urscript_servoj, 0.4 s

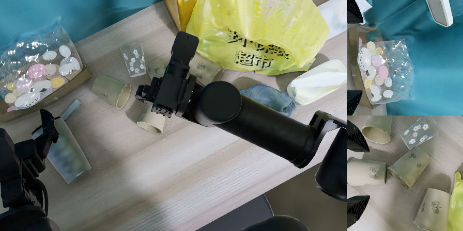R joints -12 -15 36 -99 -106 6 -88, 375 -65 105, 11 6 -99, -72 -68 -13, 76. L joints 12 9 1 -125 4 53 -6, 476 236 196, 81 -10 -58, -14 -99 -3, 105. Camera 187 1 1099, 15 -8 -99, -47 -88 0
servoj([-0.2162, -0.2703, 0.6306, -1.7310, -1.8447, 0.0987, -1.5403]) # right
rq_move(72) # right
servoj([0.2016, 0.1575, 0.0132, -2.1819, 0.0669, 0.9297, -0.1029]) # left
rq_move(0) # left

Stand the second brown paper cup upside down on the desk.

servoj([-0.2380, -0.2811, 0.6734, -1.7111, -1.8730, 0.0103, -1.5276]) # right
